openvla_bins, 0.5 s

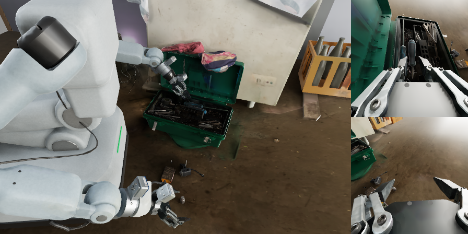R 31 302 762, 76 28 59, 33 61 -72, 101. L 76 -101 1249, 64 75 18, -41 54 -74, 31. Camera 953, 0 -75 -66

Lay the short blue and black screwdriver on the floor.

128 128 128 128 128 128 255 135 161 146 135 116 140 76
